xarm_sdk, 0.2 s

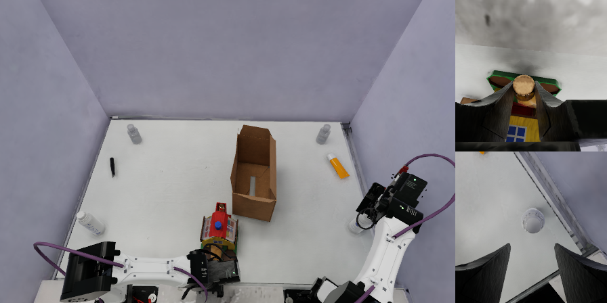R 229 -472 185, 46 -33 -82, -59 -81 0, 60. L 92 20 31, 10 -13 -99, 1 99 -13, 28. Camera -86 -35 980, 56 2 -83, 2 -100 -1
right.set_servo_cartesian([229.1, -471.9, 185.0, 180.0, -34.6, -35.8])
right.set_gripper_position(591)
left.set_servo_cartesian([92.0, 19.9, 30.7, -172.6, 5.5, -179.7])
left.set_gripper_position(277)

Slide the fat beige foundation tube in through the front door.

right.set_servo_cartesian([229.3, -472.0, 185.0, 180.0, -34.7, -35.8])
left.set_servo_cartesian([100.8, 7.7, 35.6, -165.2, 5.9, -177.7])
left.set_gripper_position(0)
